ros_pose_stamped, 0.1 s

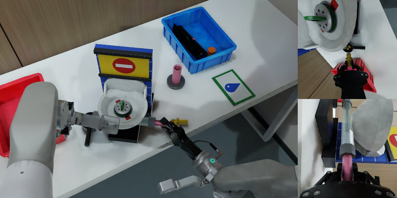R 517 4 57, 96 26 8, -9 5 99, 17. L 640 242 87, 43 -18 -88, -73 51 -46, 16. Camera 151 252 830, 50 -26 -83, -46 -89 0
right_pose: {position: {x: 0.5172, y: 0.0044, z: 0.0575}, orientation: {x: 0.392, y: 0.555, z: 0.565, w: 0.468}}
right_gripper: {position: 0.0170}
left_pose: {position: {x: 0.6397, y: 0.2425, z: 0.0869}, orientation: {x: -0.460, y: 0.854, z: -0.188, w: 0.153}}
left_gripper: {position: 0.0158}

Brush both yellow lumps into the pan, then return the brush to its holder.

right_pose: {position: {x: 0.5014, y: -0.0200, z: 0.0563}, orientation: {x: 0.393, y: 0.556, z: 0.564, w: 0.467}}
right_gripper: {position: 0.0000}
left_pose: {position: {x: 0.6396, y: 0.2424, z: 0.0868}, orientation: {x: -0.460, y: 0.854, z: -0.188, w: 0.152}}
left_gripper: {position: 0.0000}
